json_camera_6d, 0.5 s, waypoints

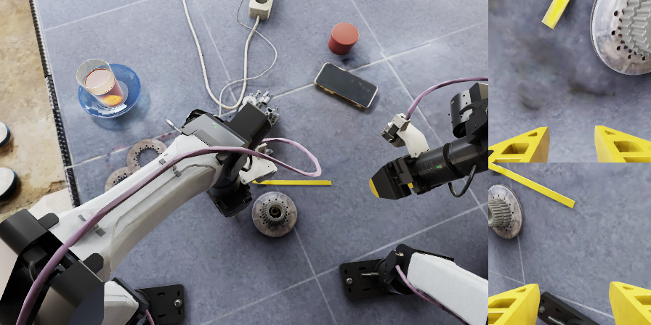R 265 40 599, -46 33 83, 82 -20 54, 49. L -31 69 636, 5 40 92, 57 74 -36, 32. Camera 694, 0 -30 -95
{"right": {"position": [0.265, 0.040, 0.599], "rotation": [-0.337, -0.925, 0.176, 0.820, -0.197, 0.537], "gripper": 0.049}, "left": {"position": [-0.031, 0.069, 0.636], "rotation": [0.823, -0.537, 0.187, 0.566, 0.743, -0.357], "gripper": 0.032}}

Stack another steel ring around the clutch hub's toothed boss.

{"right": {"position": [0.265, 0.040, 0.599], "rotation": [-0.338, -0.925, 0.175, 0.820, -0.198, 0.536], "gripper": 0.049}, "left": {"position": [-0.195, -0.003, 0.668], "rotation": [0.803, -0.570, 0.178, 0.597, 0.765, -0.241], "gripper": 0.031}}
